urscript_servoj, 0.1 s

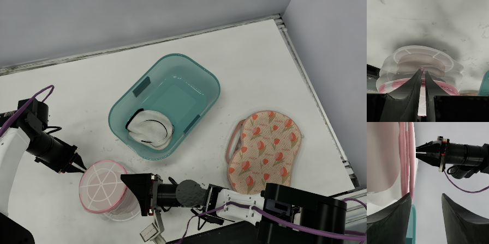R joints 61 110 38 66 -14 -90, 238 124 138, 27 96 -10, 4 9 99, 40. L joints -1 117 91 -77 7 -46, 310 262 83, -21 -10 -97, 73 -68 -8, 9. Camera 141 -3 792, 32 -8 -94, -25 -97 0
servoj([1.0630, 1.9117, 0.6614, 1.1533, -0.2441, -1.5743]) # right
rq_move(142) # right
servoj([-0.0178, 2.0400, 1.5889, -1.3403, 0.1167, -0.8089]) # left
rq_move(231) # left

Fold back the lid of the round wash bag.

servoj([1.0645, 1.8943, 0.6521, 1.1950, -0.2617, -1.5689]) # right
rq_move(143) # right
servoj([-0.0244, 2.0429, 1.5939, -1.3468, 0.1315, -0.8236]) # left
rq_move(255) # left
